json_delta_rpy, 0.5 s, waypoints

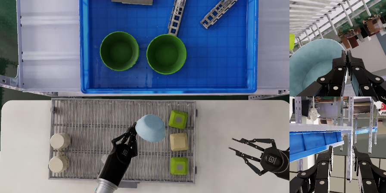R 467 -74 329, 33 90 -29, -94 34 -2, 25. L 511 249 118, 84 -34 -43, 52 75 41, 3. Camera 542 163 1366, 6 4 -100, 3 -100 -4

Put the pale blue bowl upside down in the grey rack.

{"right": {"rotation": {"roll": 0.1, "pitch": 0.0, "yaw": 0.1}, "grip": 0.27}, "left": {"position": {"x": 3.9, "y": -2.9, "z": -38.8}, "rotation": {"roll": -2.1, "pitch": 1.0, "yaw": 2.0}, "grip": 0.00}}
